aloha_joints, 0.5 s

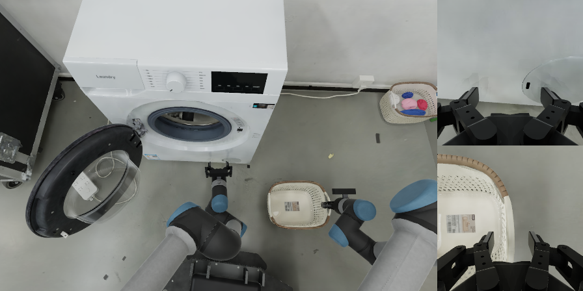R joints -218 -2 100 -195 -83 -41, 498 -439 171, 18 1 -98, 5 -100 0, 49. L joints -212 36 41 -219 -60 -21, 703 119 92, 85 7 -53, 8 -100 0, 85. Camera 347 101 1374, 34 2 -94, 5 -100 0
[-3.693, 0.622, 0.712, -3.820, -1.045, -0.373, 1.00, -3.814, -0.039, 1.738, -3.400, -1.454, -0.715, 0.57]

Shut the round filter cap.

[-3.687, 0.638, 0.684, -3.804, -1.048, -0.369, 1.00, -3.814, -0.039, 1.738, -3.400, -1.454, -0.715, 0.57]
